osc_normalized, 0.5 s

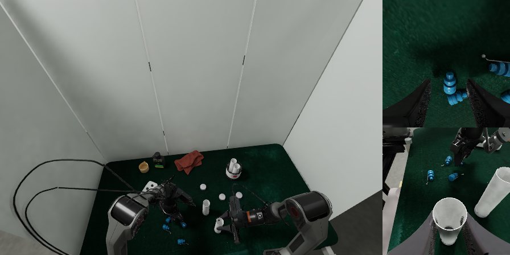R 154 -84 98, 7 86 -50, 100 -8 0, 31. L 233 150 33, -14 12 -98, -67 -74 0, 49. Camera -80 37 975, 70 -4 -71, -8 -100 -3

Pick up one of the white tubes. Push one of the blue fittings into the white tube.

[0.000, 0.000, 0.000, 0.000, 0.000, 0.000, 1.00, 0.000, -0.001, -0.061, 0.000, 0.000, 0.000, -0.01]
